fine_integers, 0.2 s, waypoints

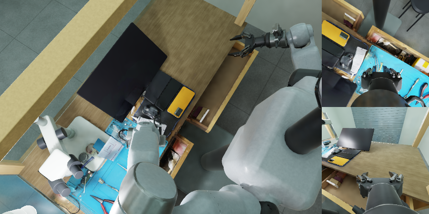R 292 -453 85, 75 31 -58, 37 -93 -1, 89. L 359 204 69, 1 0 -100, -53 85 0, 27. Camera 248 258 1059, 16 -24 -96, -83 -55 0
29203,-45339,8467,-25975,-4851,-13297,8940,35929,20355,6908,-8562,30145,-1,2695

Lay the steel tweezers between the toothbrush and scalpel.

29203,-45339,8467,-25975,-4851,-13297,8940,36035,19218,5777,-10752,29517,-60,2770
